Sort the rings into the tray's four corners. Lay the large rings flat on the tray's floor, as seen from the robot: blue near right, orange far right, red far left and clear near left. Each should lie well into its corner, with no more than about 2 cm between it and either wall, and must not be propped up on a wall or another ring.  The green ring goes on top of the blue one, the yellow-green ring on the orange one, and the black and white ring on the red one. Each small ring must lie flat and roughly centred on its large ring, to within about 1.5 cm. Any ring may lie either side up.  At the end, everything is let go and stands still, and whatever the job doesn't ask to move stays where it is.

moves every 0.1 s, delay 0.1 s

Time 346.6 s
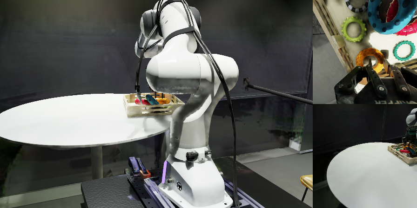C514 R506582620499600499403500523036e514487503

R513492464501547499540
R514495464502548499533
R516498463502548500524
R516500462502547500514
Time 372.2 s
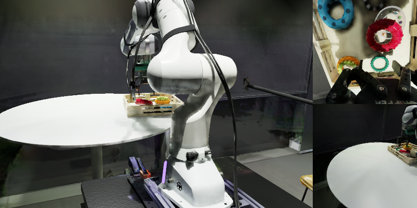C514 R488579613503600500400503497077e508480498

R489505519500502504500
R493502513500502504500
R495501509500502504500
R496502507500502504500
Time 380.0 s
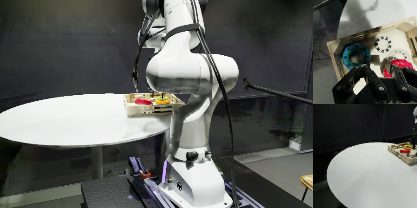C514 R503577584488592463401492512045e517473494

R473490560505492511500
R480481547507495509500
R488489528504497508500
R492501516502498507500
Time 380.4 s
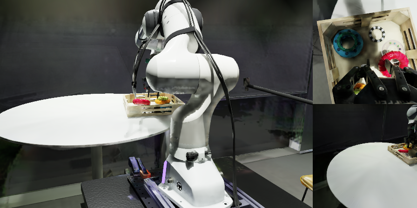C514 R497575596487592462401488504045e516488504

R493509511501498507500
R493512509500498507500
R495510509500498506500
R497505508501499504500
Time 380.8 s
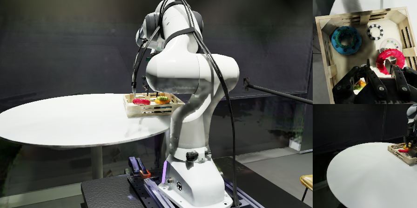C514 R496576597485592463401485503045e517490505

R498500506
R498496503
R497495501
R498496499
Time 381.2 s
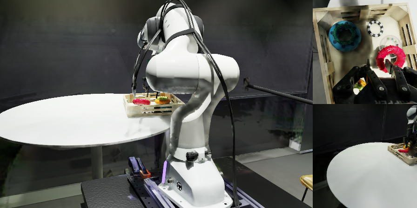C514 R495577600482591463402481502045e518494507

R500499497
R501500497
R501500497
R501500497
R501500497
R501500497
R501500497
R501500497
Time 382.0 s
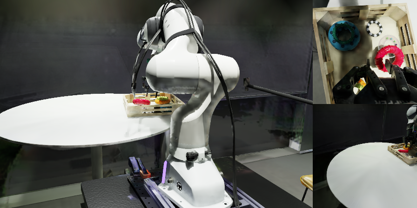C514 R495577600482591463402481502045e518494507

R501499498
R501498499
R501498500
hold
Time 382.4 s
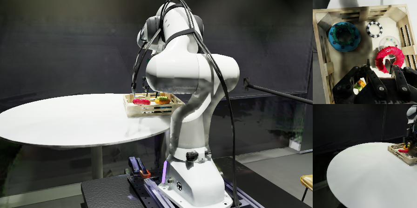C514 R495577599482591463402481502045e518494507

hold
hold
R500502502
R500502502
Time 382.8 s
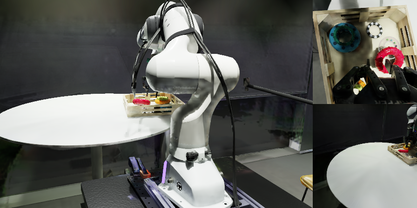C514 R495576599482591463402482502045e517493506

R500501502
R500501502
R496501506501498499500
R492501509501495498500
R489501512502492497500
R489501515502490496500
R493503512501492496500
R498504509500494497500
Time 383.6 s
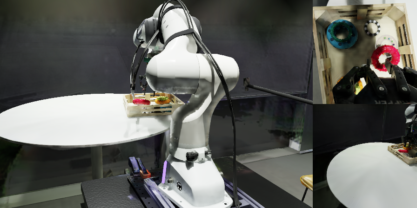C514 R491575601486592464401484497045e515496507

R503505506499496498500
R506504504499497499500
R506503504
R506502503
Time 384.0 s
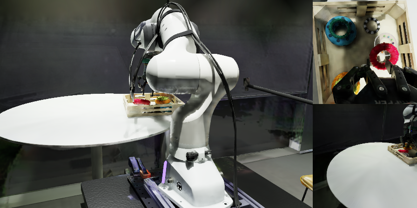C514 R490576602488593464401485495045e514500509

R504500505
R502496507
R500492509503498501500
R499489507503499501500
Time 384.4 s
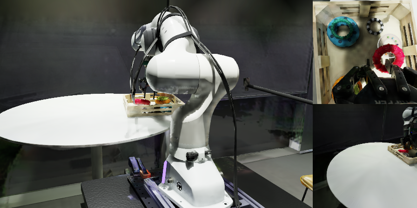C514 R492579601490592462401486494045e515504510

R498490505
R498494502
R498498499
R499500498
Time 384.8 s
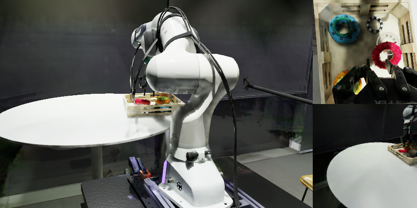C514 R492577603490593464401486493045e515504510

R500501498
R500501498
R500501498
R500501498
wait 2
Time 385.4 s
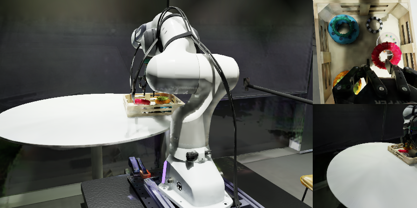C514 R492577603489593464401486493045e515504510

hold
hold
R500498500
R500498501
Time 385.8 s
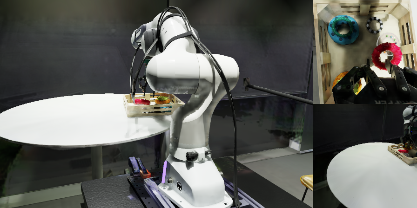C514 R492577603489592463401486493045e515504510

hold
hold
hold
hold
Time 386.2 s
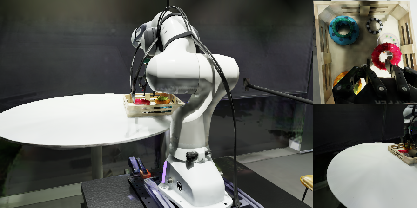C514 R492576603489592463401486493045e515504510

hold
hold
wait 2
R499504498
R498508496
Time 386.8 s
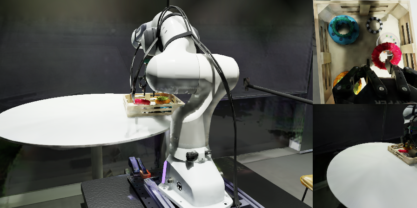C514 R492577603489593464401486493045e515503510

R497517491
R497525487
R497523486
R498519486
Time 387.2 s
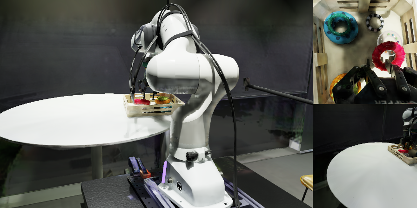C514 R491582602489593464401486494045e514501509

R499509489
R500502493
R501498496
R501497497
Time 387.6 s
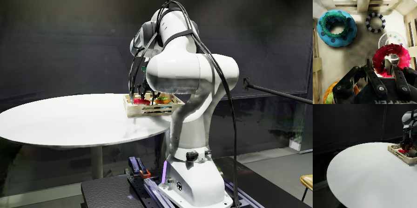C514 R490587600489592463401486494045e514498508

R501498498
hold
R500500499501499500460
R500501500501499500460
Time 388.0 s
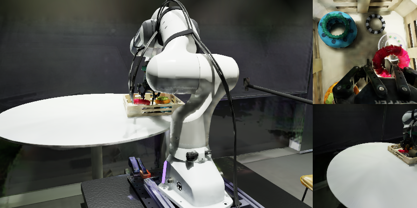C514 R490586599489592464401485493043e514496507

R500496501500500500460
R501490503500500500468
R497483512505500498473
R493476520510500497473
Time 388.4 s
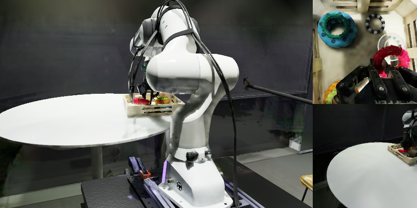C514 R490586599489593464401485493027e514496507

R485481532520500493473
R478489537528501490490
R478504530526502490490
R480516520520503492490
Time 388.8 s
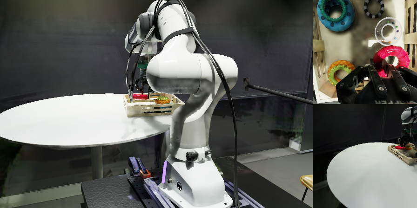C514 R485580611495599486401493488027e510490504

R490521509511503495490
R500523505505504497490
R505517504502504499490
R506511505501504499490
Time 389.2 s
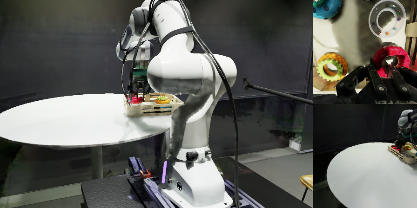C514 R480586614500600499401500487027e505486500

R503506505501504500490
R501504505501503500490
R500503505500503500490
R500502504500503500490
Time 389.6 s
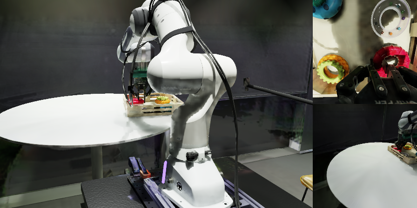C514 R481588614500600499401500487027e505486500

R500502504500503500490
R500502504500503500490
R500502504500503500490
R500502504
R500502504
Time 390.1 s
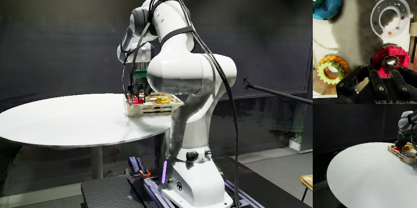C514 R481588614500600499401500489027e505486500

R500502504
R500502504
R500501504
R499501503
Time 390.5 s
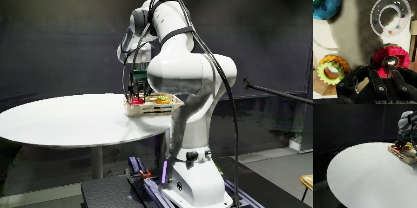C514 R482588614500600500400500490027e505487501

R499500501
hold
R500499498
R500499497
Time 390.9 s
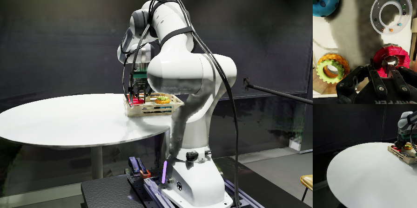C514 R481588616500600500400500490027e505488501

R500499497
R500499498
R500499498
hold
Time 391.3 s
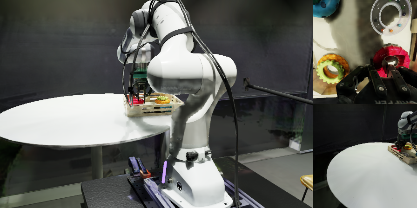C514 R481588615500600500400500490027e505488501

hold
hold
R500492499500500500514
R500485498500500500512
R502466489500500500512
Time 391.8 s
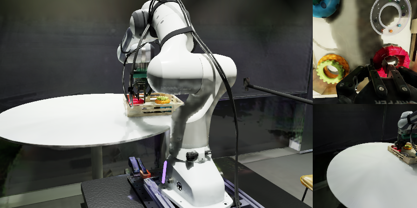C514 R481588615500600500400500490031e505487501

R505449479500499500506
R512447453500498500500
R517453428499496500500
R522477405499494500535
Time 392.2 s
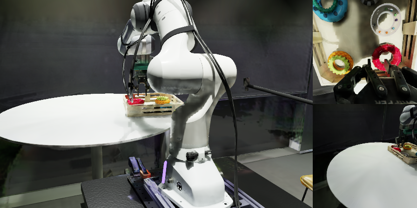C514 R483576612500600500401500490039e507480496

R523498393500492500535
R523518395501492501533
R522531400501493501523
R518530421501494501514
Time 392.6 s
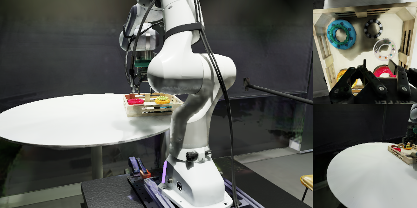C514 R488574589501600498401501486065e511462482

R513524442502495501500
R508512464503496501500
R504504479503497501500
R502499487503497501500
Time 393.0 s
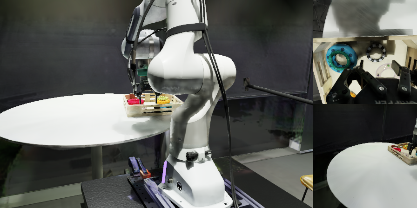C514 R492581574501600497401501484074e514456474

R501497491503497501500
R501498492503497501500
R501499493503497501500
R502500492502497501500
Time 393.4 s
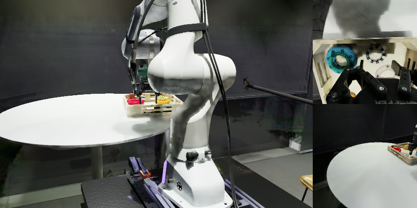C514 R492581573501600498401501483074e514455473

R502500494
R502500496
hold
hold
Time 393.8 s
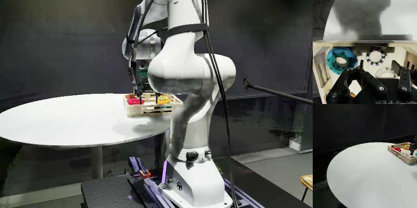C514 R492581571500600499402500481074e515454471

hold
R499501502
R499501502
R499501502
R499501502
R499501502
R499501502
R499501502
R499505501
R499509501
R499519501
R499529500
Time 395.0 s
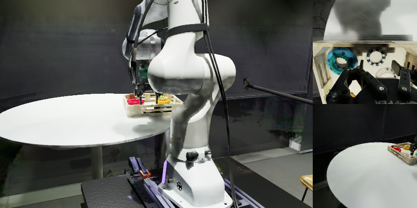C514 R492581571500600500402500481074e515454471

R500530499
R500527499
R499517499
R499509500
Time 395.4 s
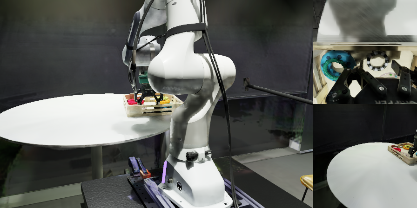C514 R493589571501600499402501481074e513456474

R499504500
R499502500
R499502500
R499502499
R499502499500501501460
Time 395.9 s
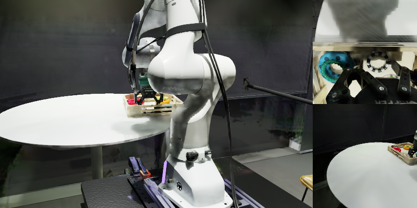C514 R492590571501600500402501481074e513457475

R499503499500501500460
R499499499500500500460
R500495499500500500460
R499484501500500500460
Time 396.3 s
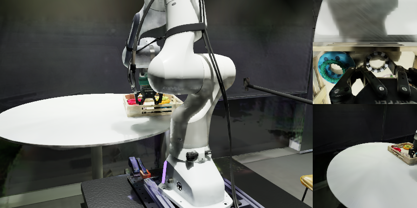C514 R492590571500600500402500481060e513457475

R498473503500500500460
R492457516500500500460
R488444525
R480447543
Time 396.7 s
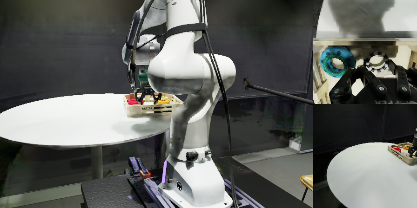C514 R491585574499600501402500481060e513457475

R474457557
R470479569497501498490
R467500577497502498490
R468520577497502498490
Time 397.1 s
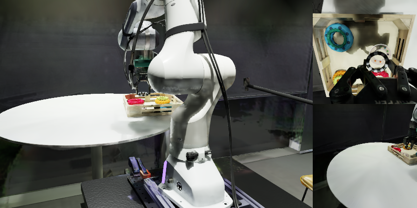C514 R484570589498600503402499480060e511460479

R471531574497503498490
R478533560497503498490
R483530547497503498490
R489521532497503499490
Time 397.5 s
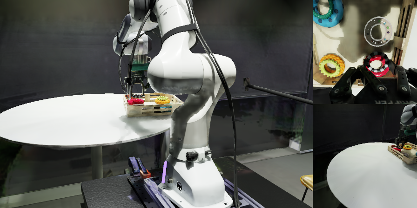C514 R476579607499600502402500479060e505476493

R493514522498504499490
R496506514498504499490
R498504508498504499490
R499504504498504499490
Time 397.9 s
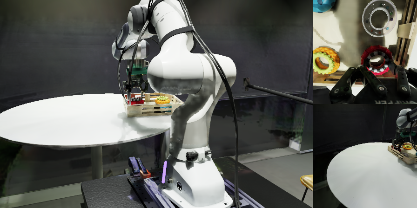C514 R474583614500600502402500478060e503485499

R500503502498504499490
R501502501497504499490
R501502500497504499490
R501502500497504499490
